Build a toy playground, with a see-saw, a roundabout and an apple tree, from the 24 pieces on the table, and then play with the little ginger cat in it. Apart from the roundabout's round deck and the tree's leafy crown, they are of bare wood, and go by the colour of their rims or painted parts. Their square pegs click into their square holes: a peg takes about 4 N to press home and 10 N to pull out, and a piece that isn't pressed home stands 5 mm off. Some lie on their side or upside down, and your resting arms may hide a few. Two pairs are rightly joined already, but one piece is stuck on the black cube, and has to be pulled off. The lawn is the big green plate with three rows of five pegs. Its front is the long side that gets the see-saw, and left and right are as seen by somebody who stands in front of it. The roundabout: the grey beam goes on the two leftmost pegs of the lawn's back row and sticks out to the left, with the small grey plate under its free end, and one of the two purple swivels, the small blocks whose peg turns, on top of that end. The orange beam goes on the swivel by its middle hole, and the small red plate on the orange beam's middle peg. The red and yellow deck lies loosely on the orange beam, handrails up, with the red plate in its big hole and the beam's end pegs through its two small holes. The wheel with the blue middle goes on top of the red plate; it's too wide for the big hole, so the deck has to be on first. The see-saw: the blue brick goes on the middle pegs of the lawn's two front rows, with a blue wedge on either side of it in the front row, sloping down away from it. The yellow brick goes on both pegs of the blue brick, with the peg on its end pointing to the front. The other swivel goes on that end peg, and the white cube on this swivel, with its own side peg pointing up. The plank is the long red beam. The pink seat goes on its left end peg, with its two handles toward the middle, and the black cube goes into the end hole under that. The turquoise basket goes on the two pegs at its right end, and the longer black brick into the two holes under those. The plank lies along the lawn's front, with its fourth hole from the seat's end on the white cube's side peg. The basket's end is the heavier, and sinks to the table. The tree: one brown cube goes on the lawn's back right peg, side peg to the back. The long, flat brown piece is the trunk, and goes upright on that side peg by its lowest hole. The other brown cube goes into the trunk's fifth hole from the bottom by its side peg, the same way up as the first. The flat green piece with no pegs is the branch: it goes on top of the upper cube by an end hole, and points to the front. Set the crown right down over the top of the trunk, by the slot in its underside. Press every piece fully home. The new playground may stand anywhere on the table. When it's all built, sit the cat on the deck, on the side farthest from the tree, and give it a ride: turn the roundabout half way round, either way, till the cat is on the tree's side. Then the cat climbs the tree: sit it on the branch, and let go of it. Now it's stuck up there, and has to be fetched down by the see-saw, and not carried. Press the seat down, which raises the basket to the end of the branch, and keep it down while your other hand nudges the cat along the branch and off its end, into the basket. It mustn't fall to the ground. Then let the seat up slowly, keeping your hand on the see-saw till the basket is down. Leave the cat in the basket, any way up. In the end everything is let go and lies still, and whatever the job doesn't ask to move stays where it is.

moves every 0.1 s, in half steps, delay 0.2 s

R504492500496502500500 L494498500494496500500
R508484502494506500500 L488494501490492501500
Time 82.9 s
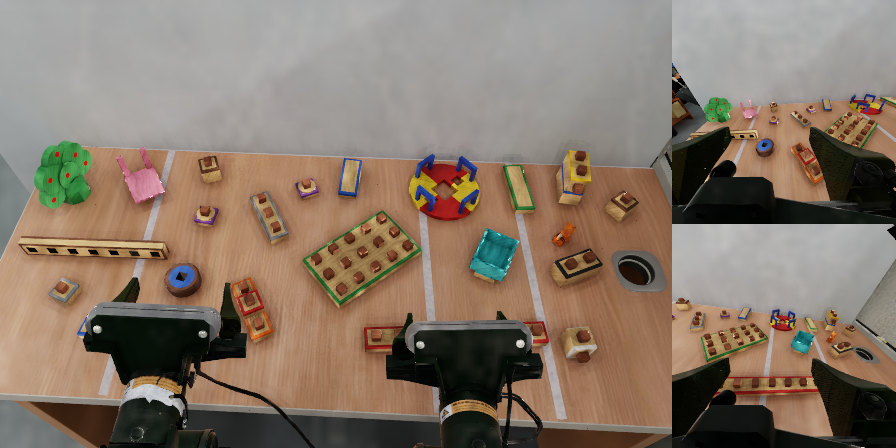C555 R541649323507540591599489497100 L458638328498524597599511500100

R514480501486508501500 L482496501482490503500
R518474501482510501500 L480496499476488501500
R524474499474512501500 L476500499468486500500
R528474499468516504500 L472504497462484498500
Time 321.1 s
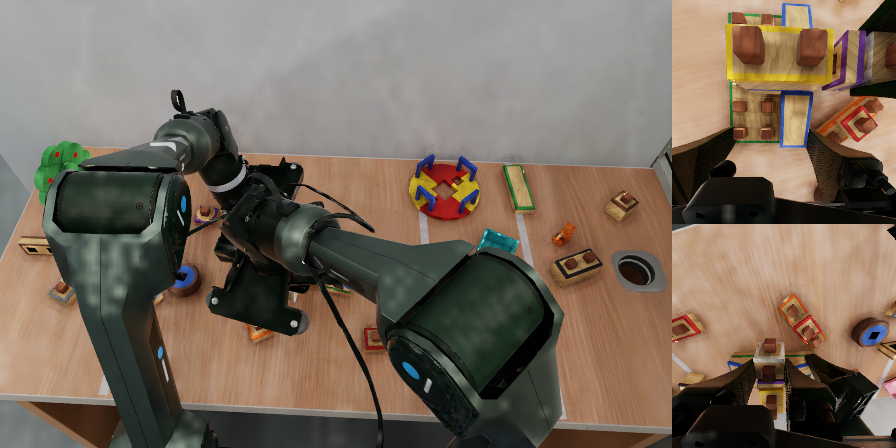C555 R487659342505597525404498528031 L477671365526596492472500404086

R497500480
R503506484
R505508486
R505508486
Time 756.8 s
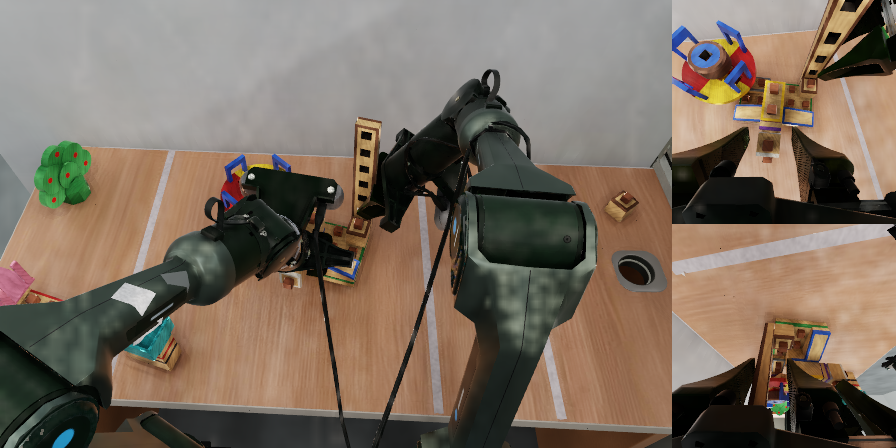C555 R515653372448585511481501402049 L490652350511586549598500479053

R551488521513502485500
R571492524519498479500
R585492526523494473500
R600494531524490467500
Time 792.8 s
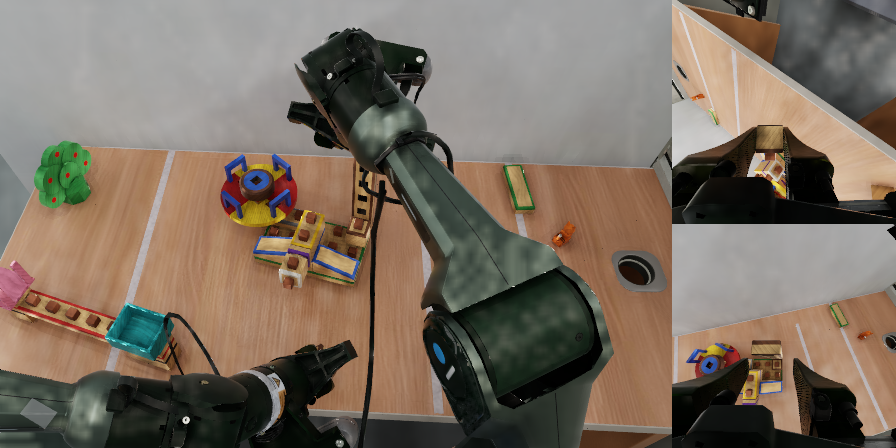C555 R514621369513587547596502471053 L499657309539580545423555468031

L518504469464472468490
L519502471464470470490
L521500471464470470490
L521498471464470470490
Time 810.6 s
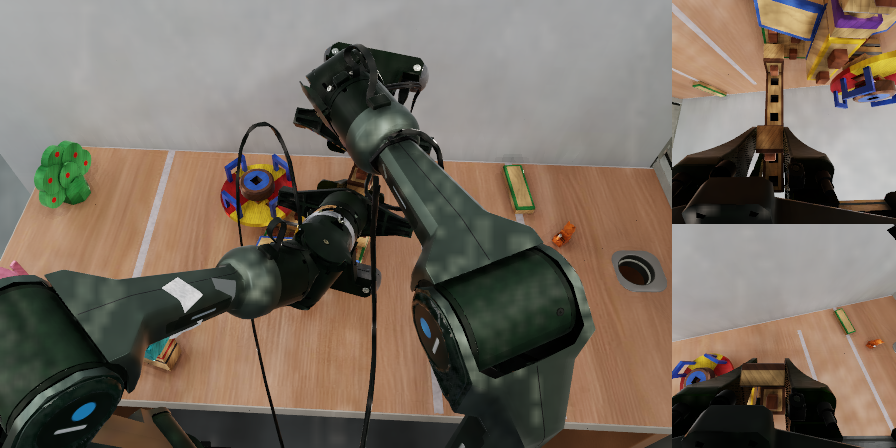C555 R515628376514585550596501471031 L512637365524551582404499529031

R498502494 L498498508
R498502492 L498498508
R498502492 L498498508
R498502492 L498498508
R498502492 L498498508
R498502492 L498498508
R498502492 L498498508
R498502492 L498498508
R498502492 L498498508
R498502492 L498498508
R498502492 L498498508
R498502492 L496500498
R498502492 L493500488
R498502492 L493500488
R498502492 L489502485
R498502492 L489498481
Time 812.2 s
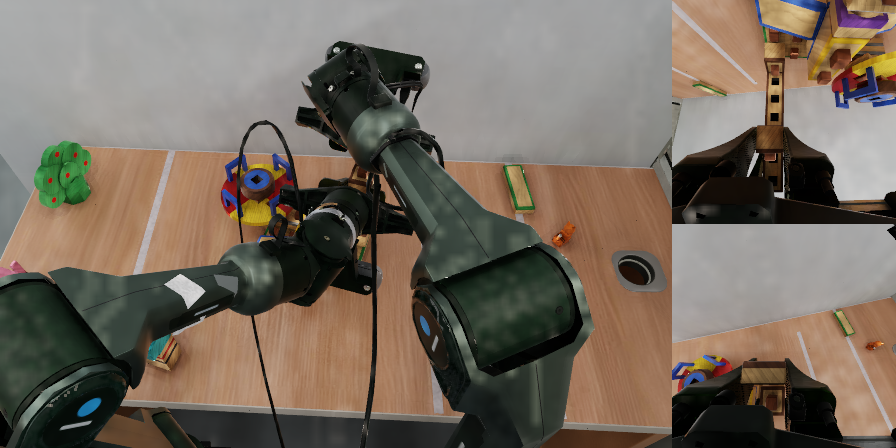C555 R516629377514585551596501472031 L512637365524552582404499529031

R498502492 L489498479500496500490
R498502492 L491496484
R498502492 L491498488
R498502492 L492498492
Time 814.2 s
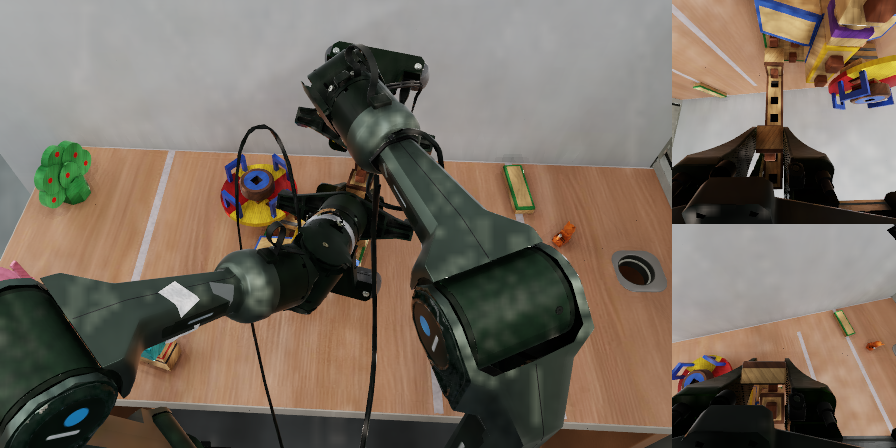C555 R516629377514585551596501472031 L512637363523552582404499528031

R498502492 L504490492502504498490
R498502492 L507480486504508496490
R498502492 L513474477508516498490
R498502492 L519470471510522501490
R498502492 L530474462510532507490
R498502492 L540476458513540513490
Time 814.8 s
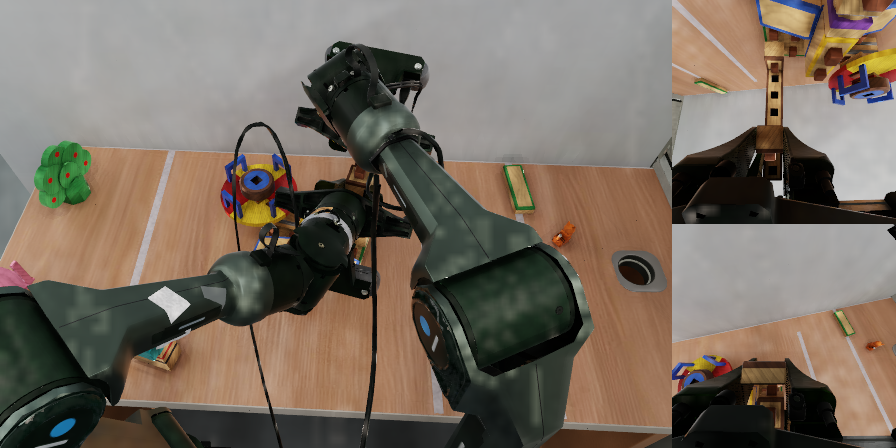C555 R516629377514585551596501472031 L512633362526548584405499530031

R498502492 L542480456515544519490
R498502492 L544484454515546521490
R498502492 L540488454517546525490
R498502492 L538490452517546525490
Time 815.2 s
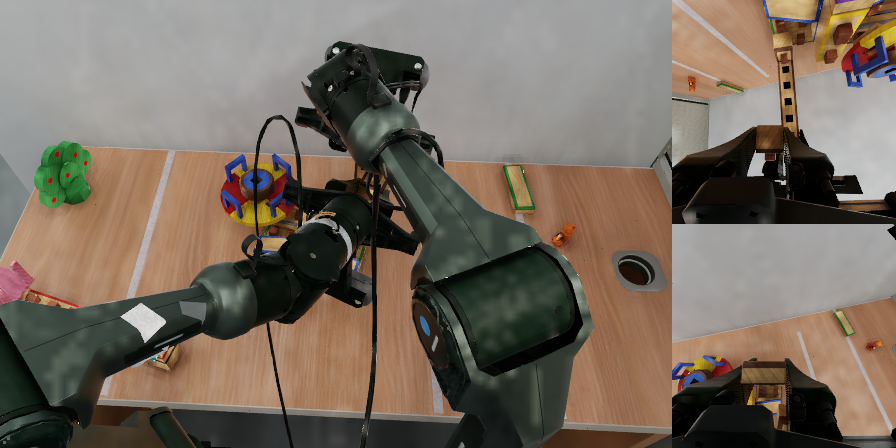C555 R516629377514585551596501472031 L517629357538545581413489548031

R498502492 L536494452517546527490
R498502494 L534496452517544527490
R498502492 L532498452520544529490
R498502492 L528498452520542529490
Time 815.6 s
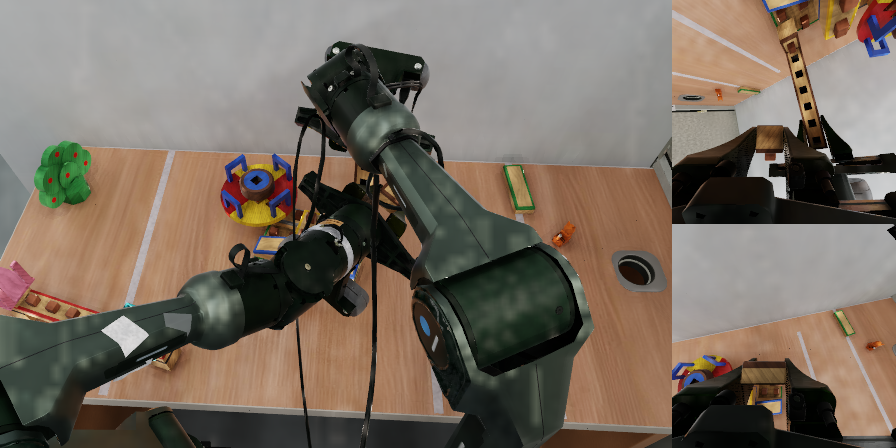C555 R516629377514585551596501472031 L522628352550544575428472564031

R498502492 L526502453522542529490
R498502492 L524504453522542529490
R498502492 L520506453522540529490
R498502492 L520506453522540531490
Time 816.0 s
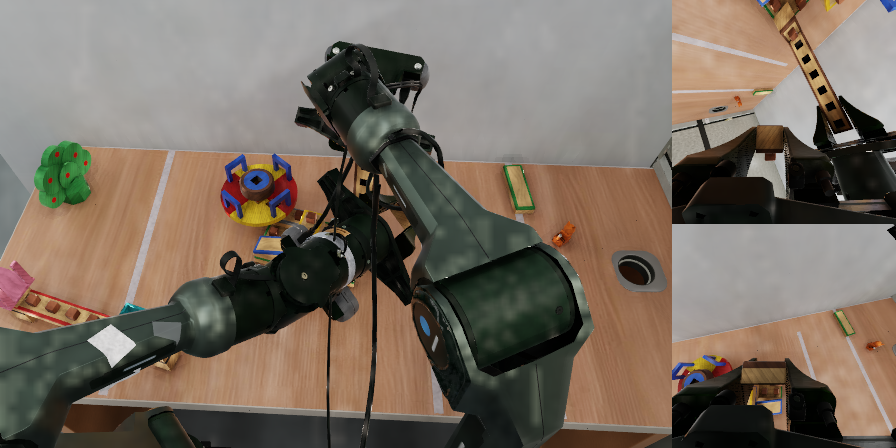C555 R516629377514585551596501472031 L526627346558544569447455572031

R498502492 L516508455522540531490
R498502492 L516508455524540531490
R498502492 L512510455522538529490
R498502492 L512512455524538529490
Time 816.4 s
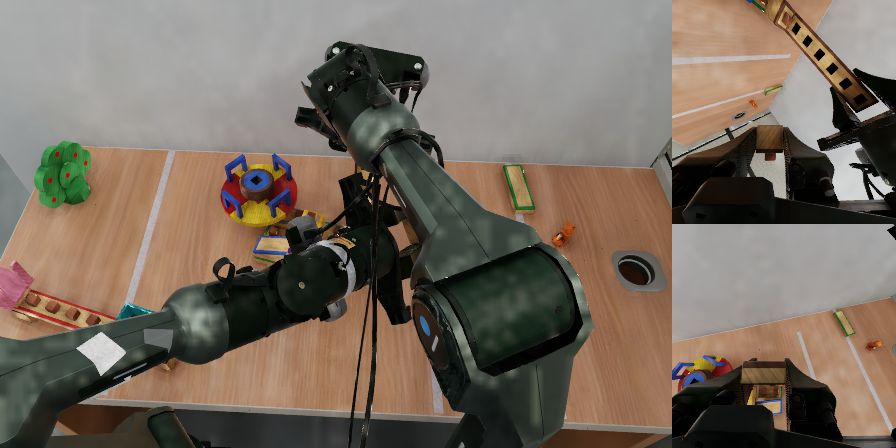C555 R516629377514585551596501472031 L528628341563545563470440574031

R498502494 L510512455524538531490
R498502492 L508514458526538531490
R498502492 L506514458526538531490
R498502492 L504516458526538533490
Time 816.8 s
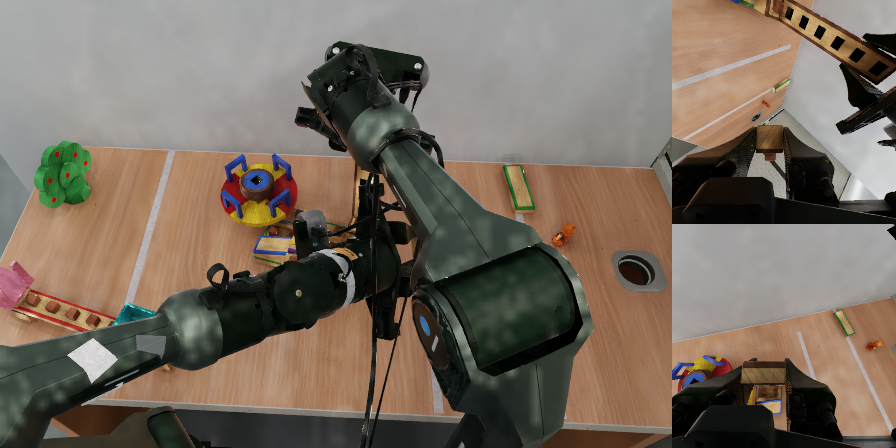C555 R516629377514585551596501472031 L530630336567548556493428569031

R498502492 L502516460526538533490
R498502492 L500516460526536533490
R498502492 L498518462526536531490
R498502494 L496518462526534531490
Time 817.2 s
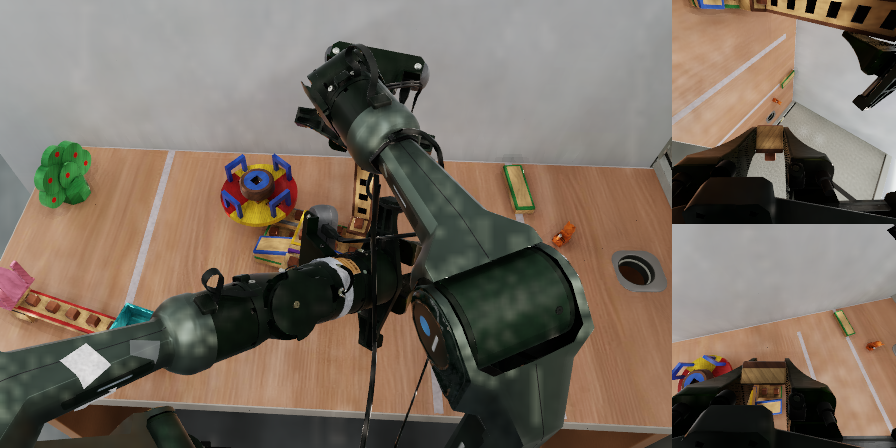C555 R516629377514585551596501472031 L530632332570551550518420557031

R498502492 L494520466526534531490
R498502492 L492520466526534531490
R498502492 L490520468526534531490
R498502492 L490520470528536531490
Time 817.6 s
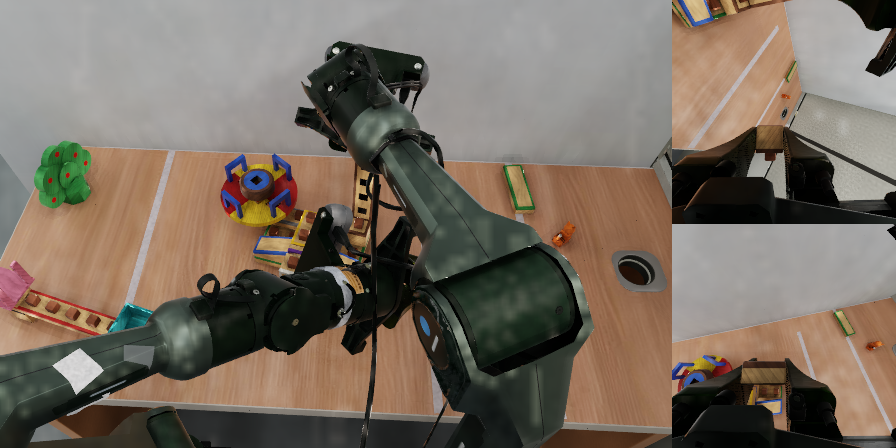C555 R516629377514585551596501472031 L530634328569556546539418541031

R498502492 L489520473528536531490
R498502492 L489520473528536531490
R498502492 L487520475528536531490
R498502494 L485520475528536531490
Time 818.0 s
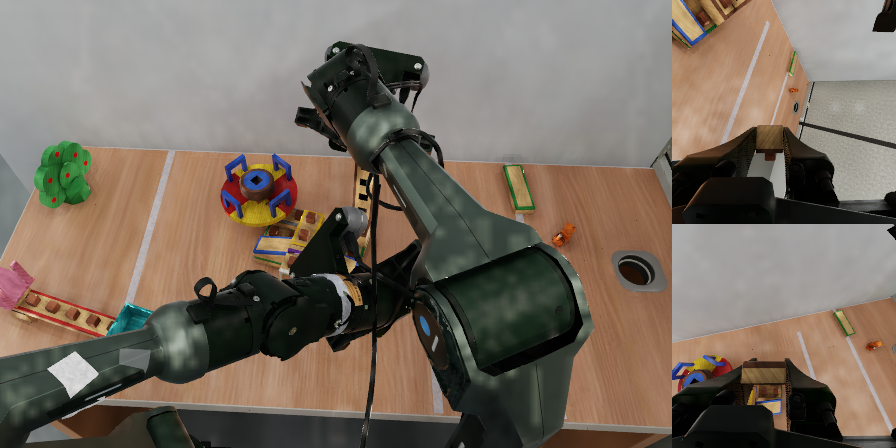C555 R516629377514585551596501472031 L528637325568560542557421521031

R498502492 L485520477530536530490
R498502492 L485520479530536530490
R498502494 L483520481530536530490
R498502494 L481520481528534531490
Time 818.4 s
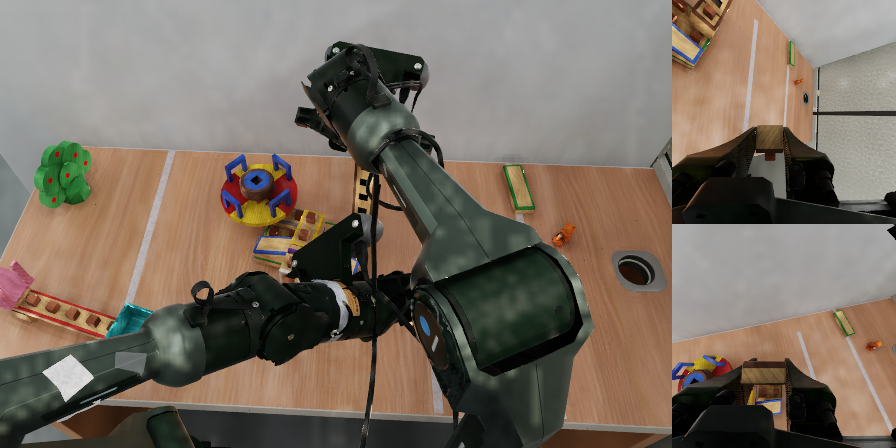C555 R516629377514585551596501472031 L527639322566564539570429498031

R498502492 L481520483528534531490
R498502492 L481518483528534531490
R498502492 L485514487519526521490
R498502492 L483514489519524521490
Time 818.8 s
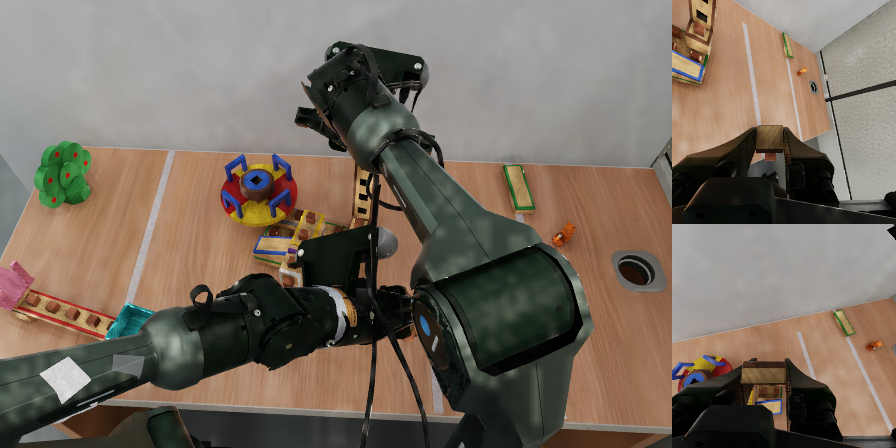C555 R516629377514585551596501472031 L524642321562569538578443475031

R498502494 L483514489519526523490
R498502494 L485512489515522519490
R498502492 L483512489519524521490
R498502492 L483512491521528523490
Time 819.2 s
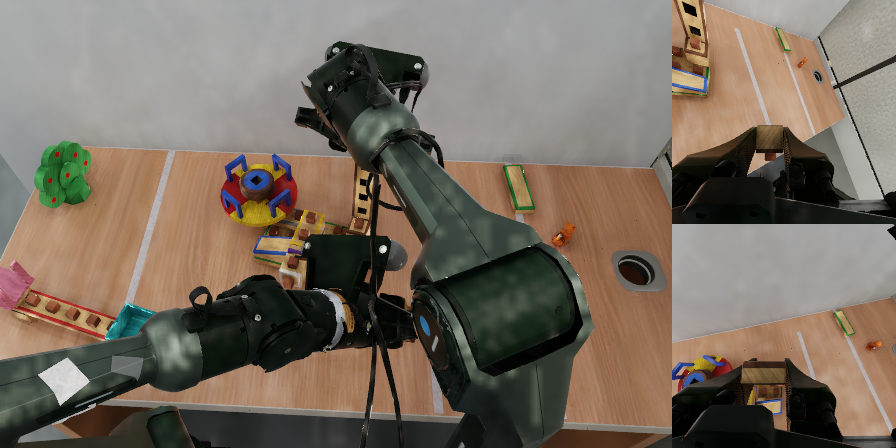C555 R516629377514585551596501472031 L522644321559571537580454461031

R498502494 L486510493517522519490
R498502494 L488508493511516511490
R498502492 L492506492504508506490
R498502492 L494504492502504504490
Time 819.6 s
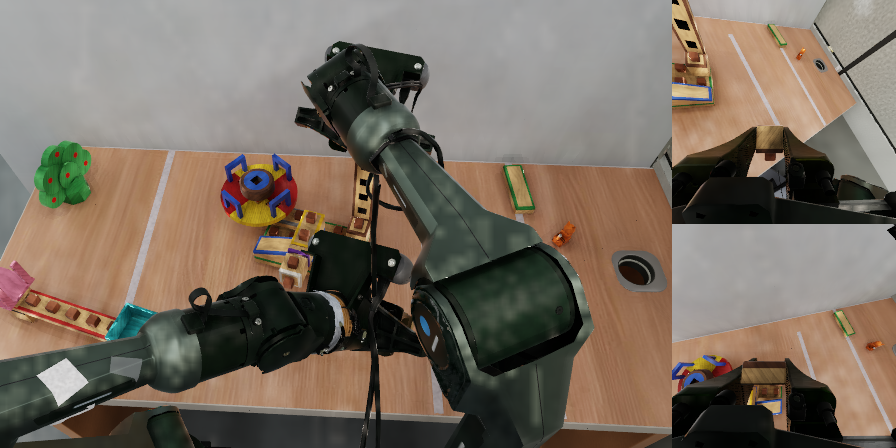C555 R516629377514585551596501472031 L521645320557573537578465449031

R498502492 L494504492
R498502492 L494504492
R498502494 L494504494
R498502492 L496502496
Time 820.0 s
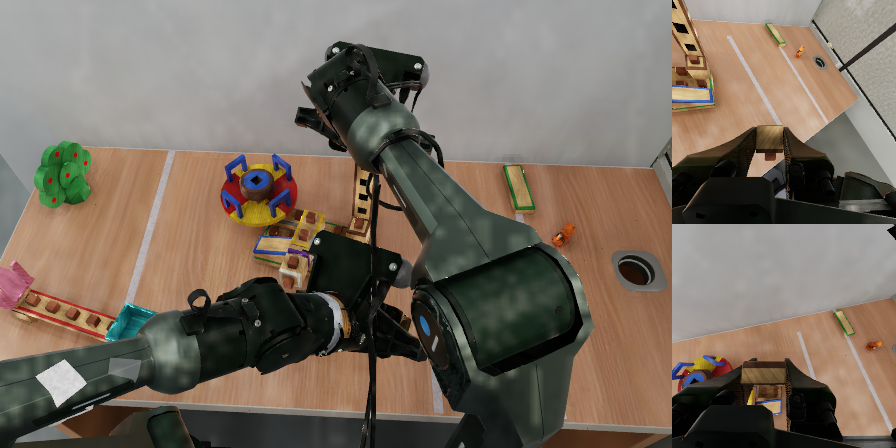C555 R516629377514585551596501472031 L521645320557573537578466447031

R498502492
R498502492
R498502492
R498502492
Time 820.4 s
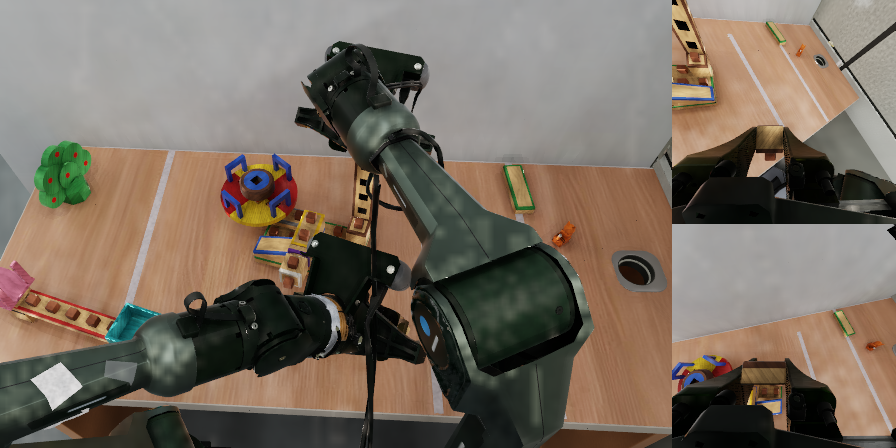C555 R516629377514585551596501472031 L520645320557574537578467447031

R498502492
R498502492
R498502492 L496504500509510510490
R498502492 L490508501517520517490
R498502494 L486510503523528525490
R498502492 L484510503527532527490
R498502492 L482510505528534529490
R498502494 L482510505528534529490
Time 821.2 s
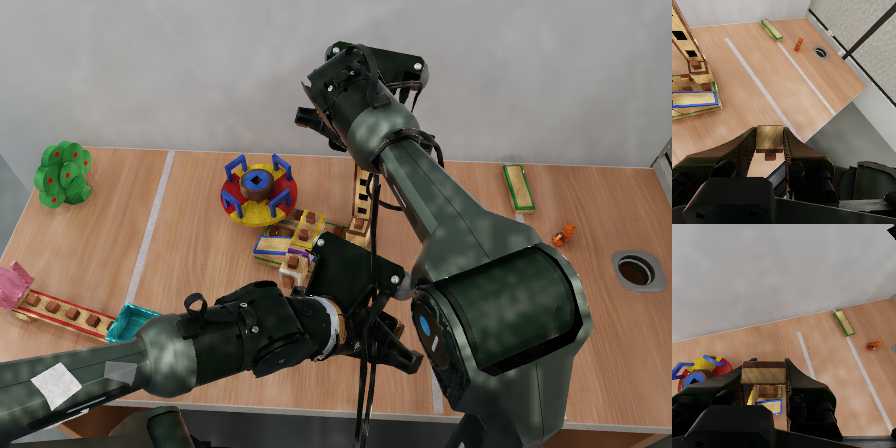C555 R516629377514585551596501472031 L518646320553576537574480435031

R498502494 L482508507528534529490
R498502492 L482508507528532529490
R498502492 L482506509528532529490
R498502492 L482506509526532529490
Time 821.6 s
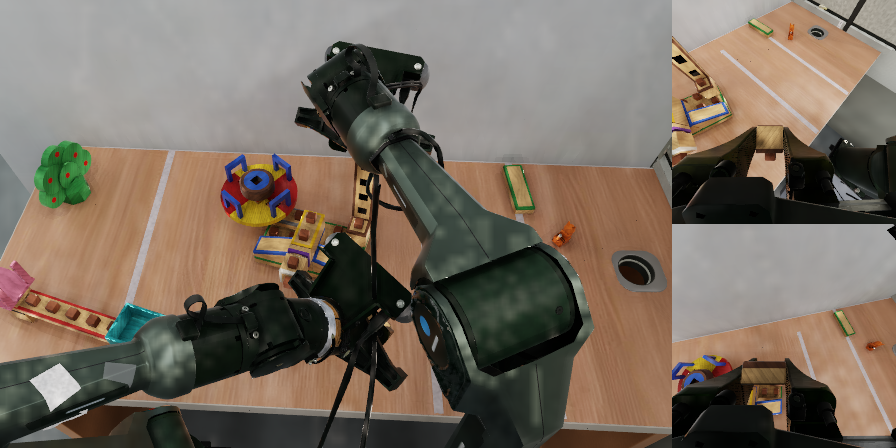C555 R516629377514585551596501472031 L515648321548578539561502421031

R498502492 L483506511526532529490
R498502492 L485506511526532529490
R498502494 L485504513526532529490
R498502494 L485504513526532531490
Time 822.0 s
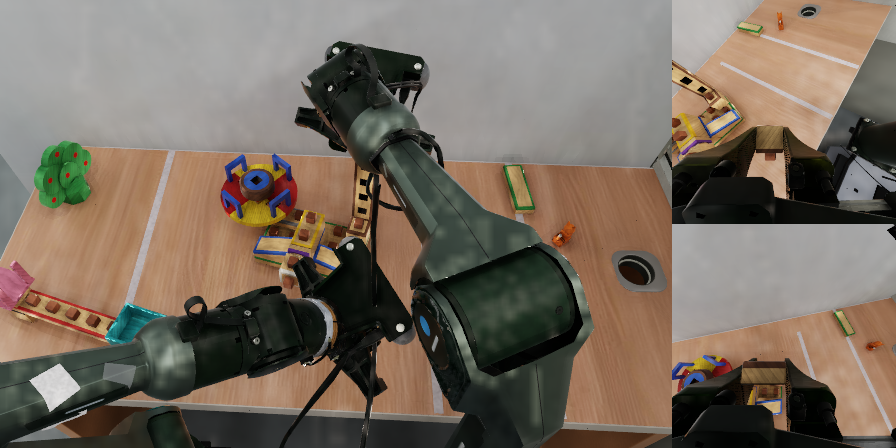C555 R516629377514585551596501472031 L513648322543580542545522413031

R498502492 L483504513526532531490
R498502492 L485504513526532531490
R498502494 L485502515526532531490
R498502494 L485502515524532531490
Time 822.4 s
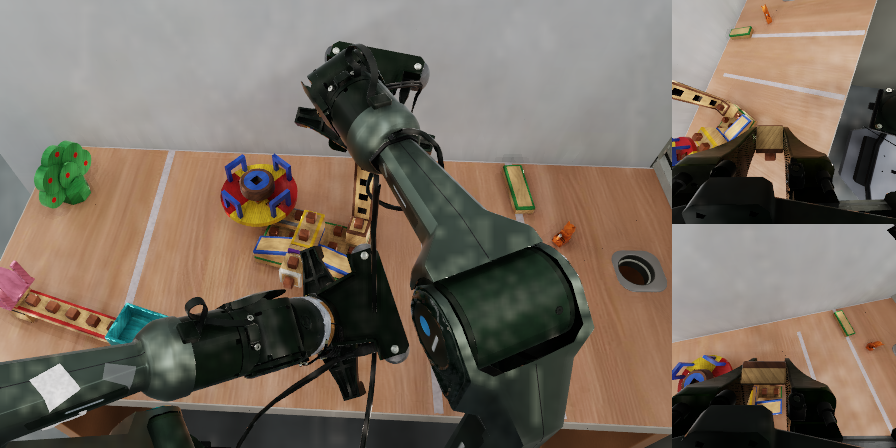C555 R516629377514585551596501472031 L510648324539580546524540411031

R498502492 L485502515524532533490
R498502492 L485502517524532533490
R498502492 L487500517524530533490
R498502492 L487500519524530533490
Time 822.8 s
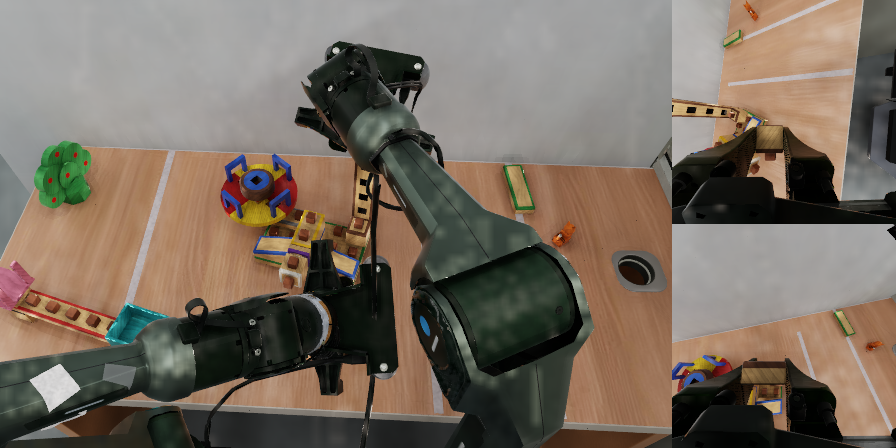C555 R516629377514585551596501472031 L508648327535579550501553415031

R498502492 L489500519524530533490
R498502494 L489498519524530535490
R498502494 L491498518524530535490
R498502492 L491498520522530535490
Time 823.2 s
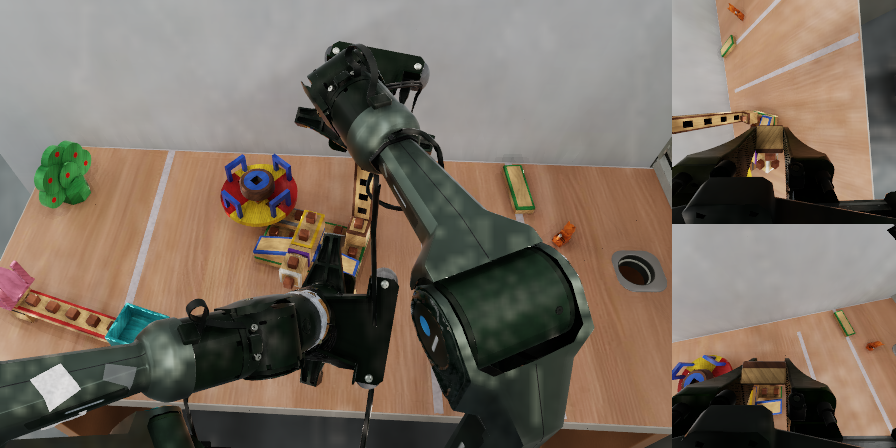C555 R516629377514585551596501472031 L506647330531577556478563425031

R498502492 L491496522522530535490
R498502494 L493496522522530535490
R498502494 L493494524524528535490
R498502492 L493492524524528535490
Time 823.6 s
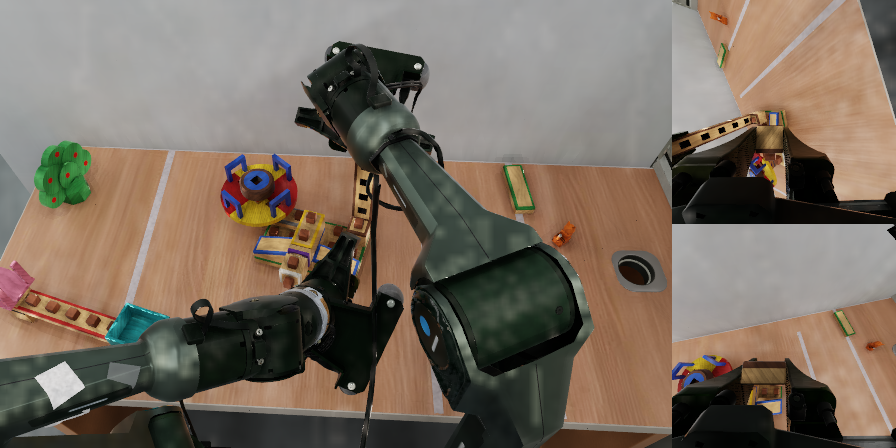C555 R516629377514585551596501472031 L505646332528575560454565440031

R498502492 L493490526524528537490
R498502492 L495490524522528537490
R498502494 L497488526522528537490
R498502494 L499486526524526535490
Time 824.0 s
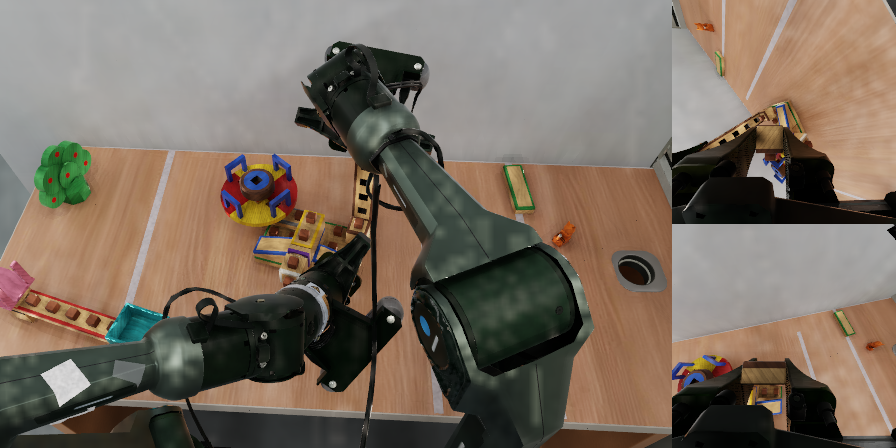C555 R516629377514585551596501472031 L505644335525572565434562457031

R498502492 L499486528524526537490
R498502492 L497486528524526537490
R498502494 L501486528522526537490
R498502494 L501486528522526537490
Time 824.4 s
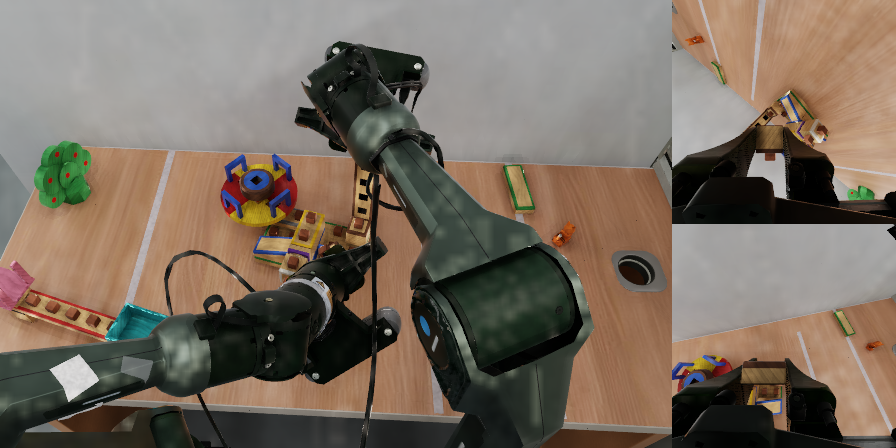C555 R516629377514585551596501472031 L505642339523568570418552477031

R498502492 L504484530522526537490
R498502492 L504484532524524537490
R498502494 L508484534524524537490
R498502494 L510484534524524537490
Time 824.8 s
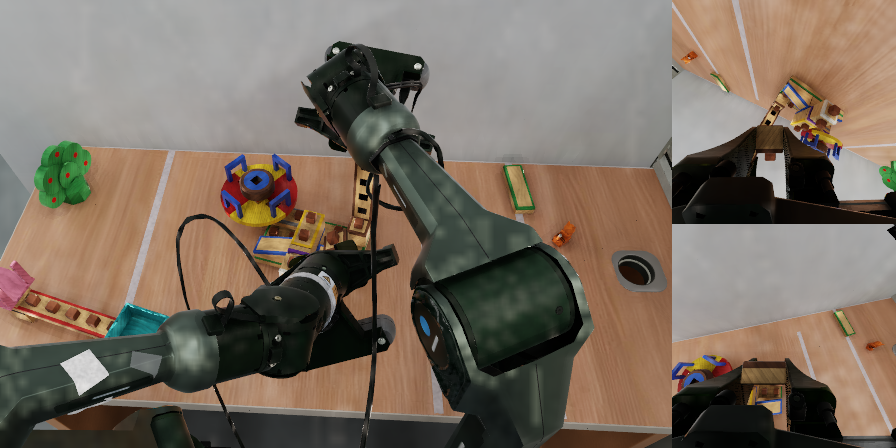C555 R516629377514585551596501472031 L506639342523563574407537496031

R498502492 L510482538522524539490
R498502492 L512484541522526539490
R498502492 L514486545520524535490
R498502492 L516490545518522531490
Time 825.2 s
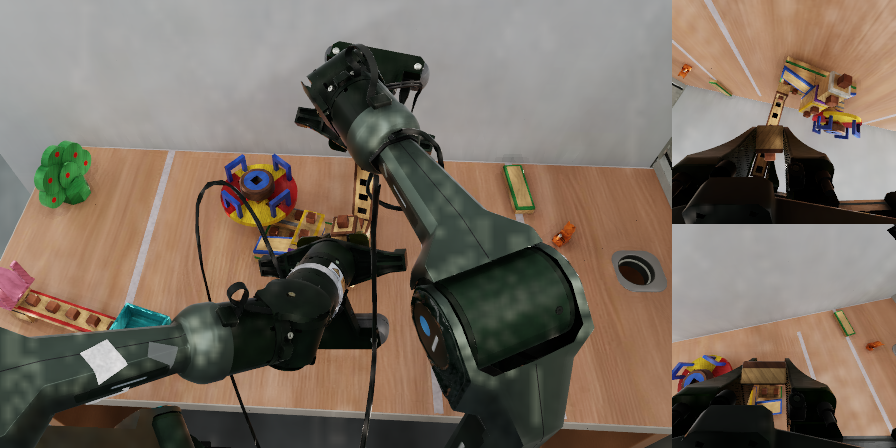C555 R516629377514585551596501472031 L508637347521558579402518513031

R498502492 L516494547511516523490
R498502494 L514498547507512518490
R498502494 L510500546505508512490
R498502492 L510500534504506508490
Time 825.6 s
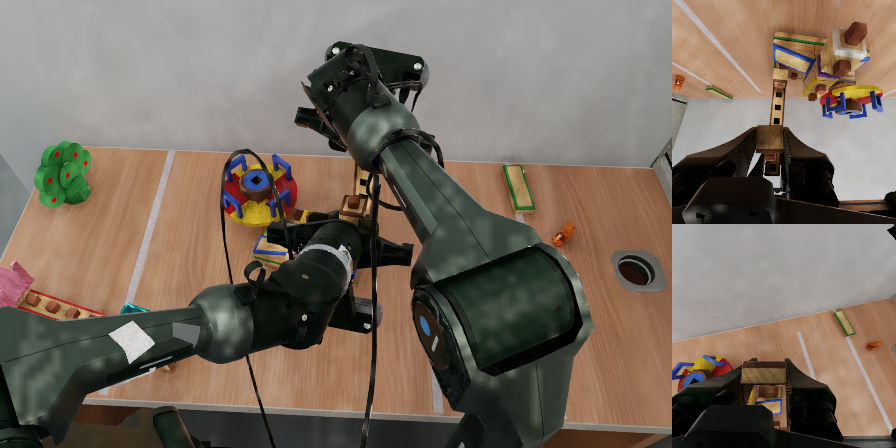C555 R516629377514585551596501472031 L510636353522555581403503524031

R498502492 L507502528502504506490
R498502494 L503502526
R498502492 L501504526
R498502492 L501504526
